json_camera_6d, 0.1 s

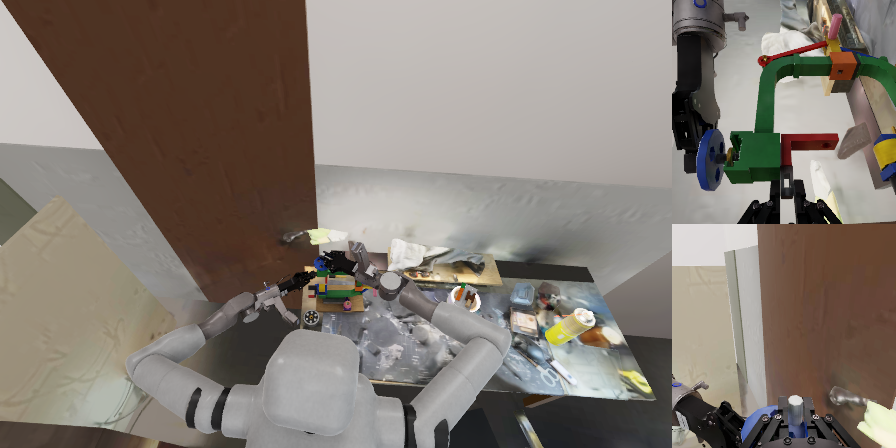R -44 115 1074, -87 -35 36, 50 -64 58, 13. L -89 194 1128, 86 -36 36, -4 66 75, 12. Camera 1193, 2 -65 -76
{"right": {"position": [-0.044, 0.115, 1.074], "rotation": [-0.030, -0.682, -0.731, 0.499, -0.644, 0.580], "gripper": 0.013}, "left": {"position": [-0.089, 0.194, 1.128], "rotation": [0.507, 0.660, -0.554, -0.038, 0.660, 0.751], "gripper": 0.012}}

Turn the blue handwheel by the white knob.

{"right": {"position": [-0.039, 0.115, 1.074], "rotation": [-0.031, -0.681, -0.731, 0.501, -0.643, 0.579], "gripper": 0.010}, "left": {"position": [-0.089, 0.194, 1.128], "rotation": [0.507, 0.660, -0.554, -0.037, 0.659, 0.751], "gripper": 0.000}}
